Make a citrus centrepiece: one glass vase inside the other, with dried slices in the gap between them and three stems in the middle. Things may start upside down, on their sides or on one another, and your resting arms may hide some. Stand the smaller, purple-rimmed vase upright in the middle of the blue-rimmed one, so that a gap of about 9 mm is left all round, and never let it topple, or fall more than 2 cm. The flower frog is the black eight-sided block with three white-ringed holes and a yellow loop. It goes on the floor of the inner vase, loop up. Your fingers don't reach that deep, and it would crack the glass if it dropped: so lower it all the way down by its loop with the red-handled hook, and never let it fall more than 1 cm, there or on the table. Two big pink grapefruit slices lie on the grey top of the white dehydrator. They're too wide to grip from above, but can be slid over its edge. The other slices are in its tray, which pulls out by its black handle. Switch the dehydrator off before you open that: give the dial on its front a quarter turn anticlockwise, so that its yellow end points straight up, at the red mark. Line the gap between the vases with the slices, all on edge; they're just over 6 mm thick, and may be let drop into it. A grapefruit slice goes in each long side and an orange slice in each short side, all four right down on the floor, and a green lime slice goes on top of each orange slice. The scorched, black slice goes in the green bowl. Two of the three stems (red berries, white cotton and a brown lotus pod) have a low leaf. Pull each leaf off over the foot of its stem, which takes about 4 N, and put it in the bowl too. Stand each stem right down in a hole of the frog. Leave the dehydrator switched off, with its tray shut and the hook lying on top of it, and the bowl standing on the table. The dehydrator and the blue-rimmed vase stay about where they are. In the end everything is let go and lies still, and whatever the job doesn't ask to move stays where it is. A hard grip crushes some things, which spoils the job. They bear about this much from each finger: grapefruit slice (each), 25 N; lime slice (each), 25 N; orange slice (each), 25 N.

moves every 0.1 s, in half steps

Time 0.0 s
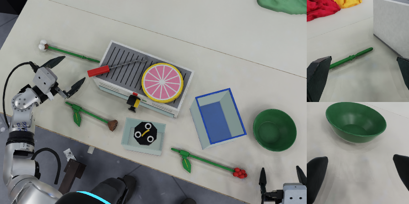C575 R580696261504534594598480503082e540669194 L440694331567518572570516430082e417674254

R473484499498490501493 L508494479500510500500
R448468497496480502493 L518490457500522500500
R429452499496472502500 L526482442502530499500
R452458505500482500500 L519480465504520498500
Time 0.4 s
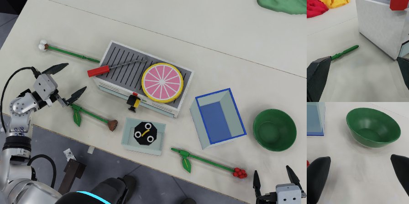C575 R572692260493537593597481514076e539667189 L443694323575520563562515423082e415674251

R452458505498482501500 L522478466501520497500
R445454501494480501500 L525482458498522496500
R432446500491476500500 L530484445497528497500
R453460502494484501500 L523486463498520496500
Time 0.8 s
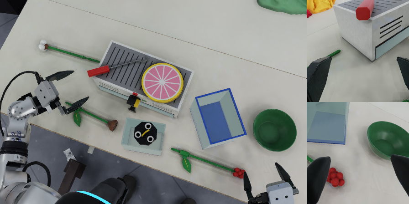C575 R562685260482541589595482527076e540663185 L447692316583519553551514415082e413673248

R452462505492484502500 L526484462498522496500
R447460504487482500500 L531486453497526497500
R438458504486478498500 L536486444495528498500
R433460507483478497500 L541484440494532496500
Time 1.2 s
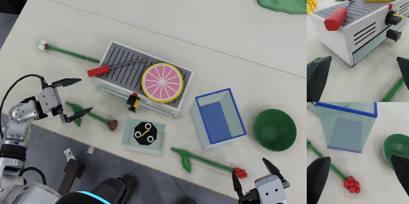C575 R553679261472548583590484540076e543658184 L452690308590519540538511408082e411673245

R430460510480476496500 L547484434494536496500
R444468508482480495500 L539486447494530496500
R445474510482480495500 L543486445494530496500
R440476512480480494500 L548486441492534497500
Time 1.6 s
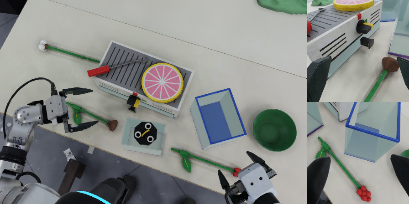C575 R543674262464556575584485552076e547652187 L459688299595519524523508403082e410672244

R448482511482482495500 L540490449492528497500
R445490510480480496500 L542490448492530497500
R439490515480476496500 L548490443492534497500
R449490513482480495500 L542490452493530499500
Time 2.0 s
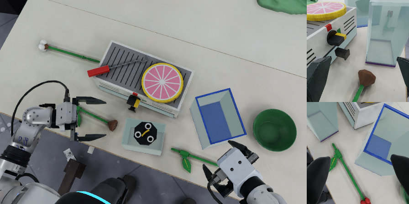C575 R533668266457564563574484566076e552645196 L467686290598518505504504400082e410671244

R446500512481478502500 L546490451492530497500
R441500516481474502500 L553490447492534497500
R453498517486478502500 L545492455492528497500
R458510513483478506500 L523496474496516500500
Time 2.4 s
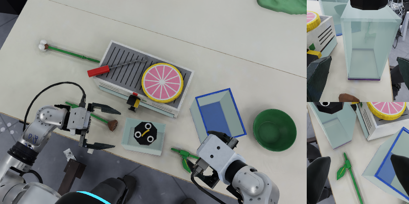C575 R521665270447569549560489579076e555641209 L475684281598517486485501401082e411672247

R451508518485472507500 L506500489496506500500
R446498527493462508500 L502498495
R454504525493462510500
R462504522498464514500
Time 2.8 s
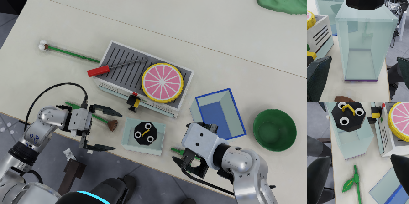C575 R511665273433567531540497592076e554643219 L476684281597517484484500401082e411671248

R463498521502466514500
R479496516502478510500
R481496515505480511500
R483496515506480513500
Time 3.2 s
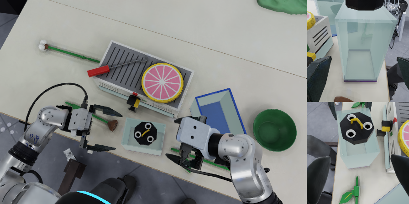C575 R506666275423561520525500597076e552645225 L476684280597517484484499401082e411671248

R479494516508478512500
R488494512506486508500
R490492511505488506500
R489492509506488508500
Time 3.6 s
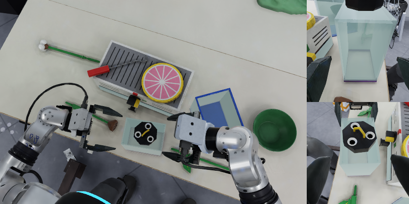C575 R503666276418556513515500599076e551647228 L476684280597516484484499401082e411671248

R485494511505484511500
R485494511505484511500
R490494511506488508500e494494516
R495494509506494504500e499490507
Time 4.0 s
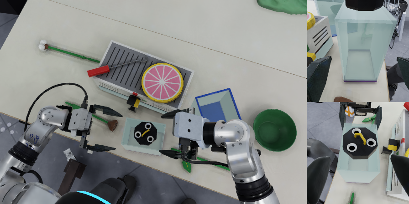C575 R501666277414551507508499600076e549649230 L476684280597516484484499401082e411671247

R498492505
R498492505
R498490505
R498490505
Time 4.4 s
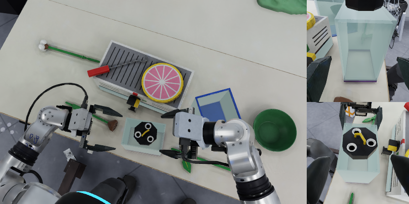C575 R501666277414551506506498600076e549648230 L476684280597516484484499401082e411672247

R500492504
R499494503
R501496502
hold
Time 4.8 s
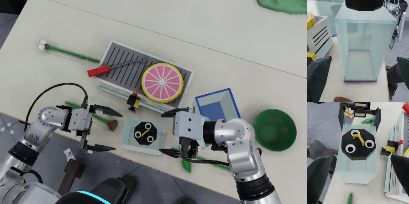C575 R501666278414550507507498600076e549648231 L476684280597516484484499401082e411672248

hold
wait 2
R480510500 L513502499
R461522502498498501500 L525506497499500498500
R447532500 L541510494
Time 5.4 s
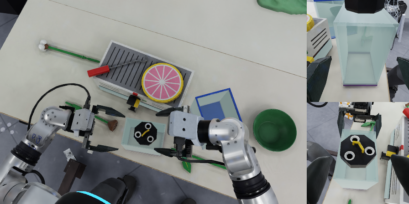C575 R498666278413549507506496600076e549649232 L477684280597515483483499401082e412672248

R446540498 L549514493
R463532497 L555514490
R479524498 L554514488
R495514498 L554514488
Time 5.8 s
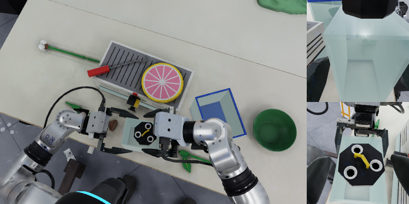C575 R491670278413549506506498600076e546652234 L487685279598514483483499401082e416676250

R497512499 L554514488
R501510497499500498460 L540512491
R501510497499500498460 L525510493
R501508497499500498460 L511506495
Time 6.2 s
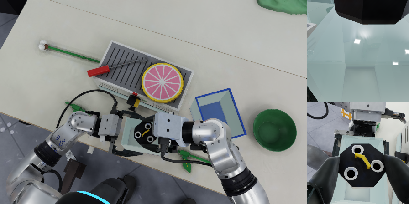C575 R490670278413548506505498600054e546652234 L493687277597515483483498401082e419678251

R502508499499500498460 L507504497
R502506499499500498460 L504502498
R502506499499500498460
R502506499
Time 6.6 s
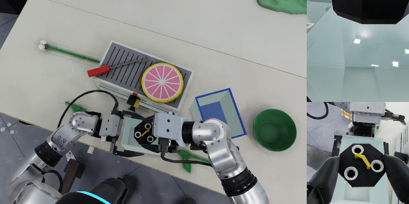C575 R490670278413549506505497600054e546652234 L494687277597515483483498401082e420678251

R502506499
R502506499
R502506499
R502482499
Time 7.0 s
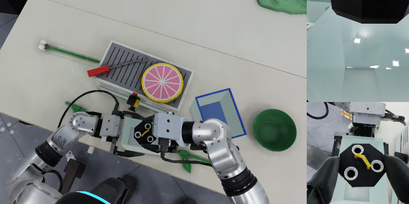C575 R490670278413549506505497600054e547651233 L494687277597516483483499401082e420678251

R502456499
R527448492498514501490
R545446484502524505490
R538462487502522505490
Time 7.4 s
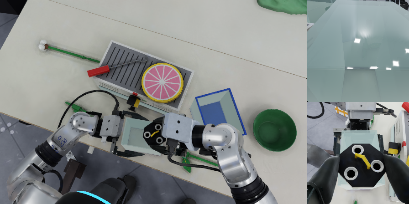C575 R496667277416552512514500599054e549648231 L494687277597516483483499401082e420678251

R529464487505518506490
R526464490505516506490
R534468489504518505490
R524468491506514504490
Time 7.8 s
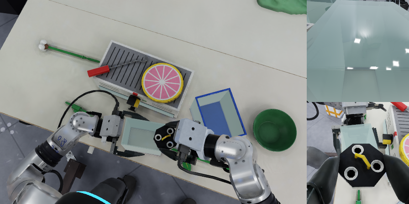C575 R502664275418552523527500596054e552647224 L494687277597516483483499401082e420678251

R514474496506508504490 L500500500500500500460
R502478499506502504490 L500500500500500500460
R494480501504498505490 L500500500500500500460
R496484500504498505490 L500500500500502500460
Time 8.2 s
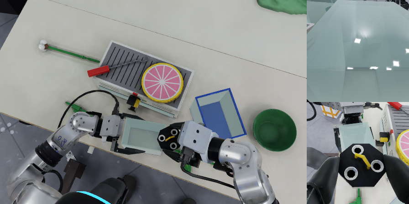C575 R504663274419552526531499595054e553646221 L494687277597516483483499401068e420678251

R496484500504498505490 L500500500500502500460
R496484500504498505490 L500500500500500500460
R496486502 L496492502
R498492501 L496486502
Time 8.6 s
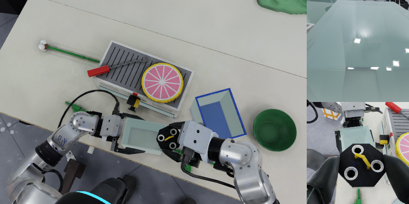C575 R504661274418550527530499595054e553646221 L494687277597517483483499401068e420678251

R500494500 L494480501
L495476502
L495472504
L495472504
